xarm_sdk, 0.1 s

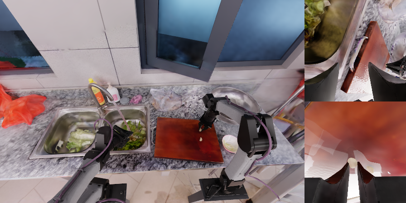R 312 -272 60, 4 -1 -100, -71 -70 -2, 13. L 267 190 109, 75 -36 -55, 34 -50 80, 49. Camera -88 65 802, 66 -3 -75, -5 -100 -1
right.set_servo_cartesian([312.4, -272.5, 60.2, -178.6, -2.1, -45.4])
right.set_gripper_position(122)
left.set_servo_cartesian([266.5, 190.3, 108.5, 124.5, -14.5, 54.7])
left.set_gripper_position(476)

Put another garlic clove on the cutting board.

right.set_servo_cartesian([304.7, -271.5, 50.0, -180.2, -1.3, -45.2])
right.set_gripper_position(0)
left.set_servo_cartesian([266.4, 190.2, 108.4, 124.5, -14.6, 54.6])
left.set_gripper_position(487)
